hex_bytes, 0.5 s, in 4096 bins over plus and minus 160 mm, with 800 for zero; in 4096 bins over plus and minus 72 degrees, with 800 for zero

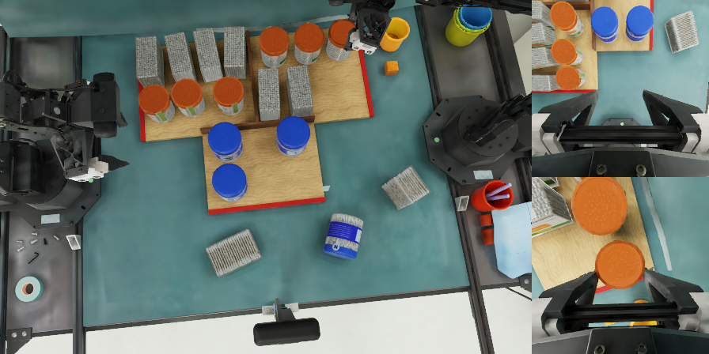R 182 843 513, -31 95 5, 16 0 99, 62. L -258 684 211, 40 92 4, 10 -1 -99, 66. Camera 930, -1 98 21, 100 1 0

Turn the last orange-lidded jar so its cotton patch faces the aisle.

8137997F27117F2B106D9800800800800800800000
